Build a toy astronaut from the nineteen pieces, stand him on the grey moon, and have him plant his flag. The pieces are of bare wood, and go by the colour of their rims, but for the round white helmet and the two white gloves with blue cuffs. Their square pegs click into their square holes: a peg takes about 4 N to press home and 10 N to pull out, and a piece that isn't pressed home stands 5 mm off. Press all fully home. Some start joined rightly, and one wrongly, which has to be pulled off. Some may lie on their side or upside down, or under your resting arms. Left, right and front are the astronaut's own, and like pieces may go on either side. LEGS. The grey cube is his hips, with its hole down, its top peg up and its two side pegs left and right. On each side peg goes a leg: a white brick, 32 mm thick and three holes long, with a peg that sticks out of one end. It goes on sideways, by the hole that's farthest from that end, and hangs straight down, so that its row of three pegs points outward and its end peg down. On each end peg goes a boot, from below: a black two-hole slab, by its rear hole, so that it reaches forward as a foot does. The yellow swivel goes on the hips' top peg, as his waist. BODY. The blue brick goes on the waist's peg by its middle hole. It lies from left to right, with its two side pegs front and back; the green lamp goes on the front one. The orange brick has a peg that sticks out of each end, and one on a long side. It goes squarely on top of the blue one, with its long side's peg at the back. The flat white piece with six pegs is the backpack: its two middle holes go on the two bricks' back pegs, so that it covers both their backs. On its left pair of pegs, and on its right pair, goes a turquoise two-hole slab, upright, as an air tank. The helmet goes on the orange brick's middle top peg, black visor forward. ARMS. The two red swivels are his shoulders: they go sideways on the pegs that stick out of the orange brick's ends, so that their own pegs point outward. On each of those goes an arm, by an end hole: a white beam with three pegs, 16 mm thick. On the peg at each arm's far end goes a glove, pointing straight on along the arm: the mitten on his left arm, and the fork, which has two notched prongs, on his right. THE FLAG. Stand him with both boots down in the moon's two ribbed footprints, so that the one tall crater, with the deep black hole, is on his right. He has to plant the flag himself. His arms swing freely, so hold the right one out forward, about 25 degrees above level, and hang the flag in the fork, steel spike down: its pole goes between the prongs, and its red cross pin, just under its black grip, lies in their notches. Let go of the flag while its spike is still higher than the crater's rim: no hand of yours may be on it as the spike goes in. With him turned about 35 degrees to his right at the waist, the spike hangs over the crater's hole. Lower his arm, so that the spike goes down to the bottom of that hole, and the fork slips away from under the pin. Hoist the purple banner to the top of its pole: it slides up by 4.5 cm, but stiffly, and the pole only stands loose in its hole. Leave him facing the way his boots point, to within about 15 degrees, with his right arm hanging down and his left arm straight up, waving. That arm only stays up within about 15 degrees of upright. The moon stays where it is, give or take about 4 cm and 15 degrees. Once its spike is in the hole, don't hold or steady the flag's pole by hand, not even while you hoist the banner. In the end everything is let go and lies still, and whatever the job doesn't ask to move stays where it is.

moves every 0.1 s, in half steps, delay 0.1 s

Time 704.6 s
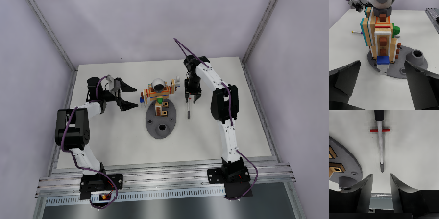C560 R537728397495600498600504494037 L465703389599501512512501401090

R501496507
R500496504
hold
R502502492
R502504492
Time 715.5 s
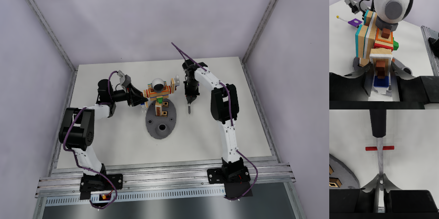C560 R537735402495600508600506497008 L477703388598502521521470407031

R544364536546496502494 L504526484462484499500
R534378522541494499494 L503526486465486498500
R529376513544492498494 L503528486465484498500
R528376510545492496494 L503528486463484497500
R529396506539494495494 L503528486467484499500
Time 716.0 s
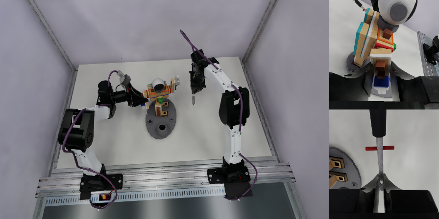C560 R541719408490595531599510500008 L478702387597502525524458412031

R525384504543494495494 L505526487465486498500
R521378502547494495494 L505528487463484497500
R522390498541494494494 L505528487467486499500
R519380494546494494494 L505528487465484498500
R517374493549494496494 L505528487465484498500
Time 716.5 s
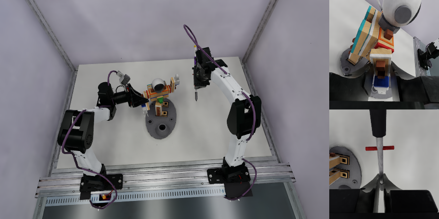C560 R543705407488586549599510507008 L478702386596502529525447419031

R519392490543496495494 L505528487467484499500
R521384486547496497494 L505528487465484498500
R521378486551496497494 L505528487463484497500
R522396484545498496494 L504528488468486497500
R520386479547498495494 L504528488466484496500
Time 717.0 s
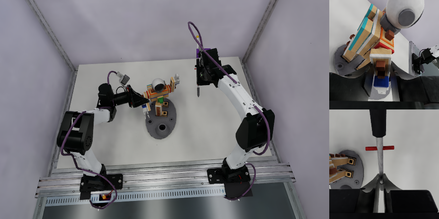C560 R543691403485573566599508513008 L479702385595503532527437427031

R521380477551498497494 L504530488466484496500
R521398477545498496494 L504530488468484497500
R512400463547496500494 L504530488466484496500
R502402454553494503494 L505530487463484497500
R500424462543496500494 L506530489468484497500
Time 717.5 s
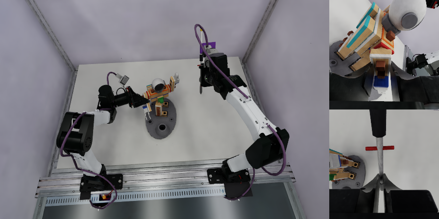C560 R544679396481557580598506519008 L479701384593503536526428436031

R485438459540494505494 L506530489468484497500
R474452464540494509494 L504530488468486497500
R462478451537492510494 L504530488468486497500
R460488443534490513494 L506530489466484496500
R464480448535492516494 L506530489466484496500
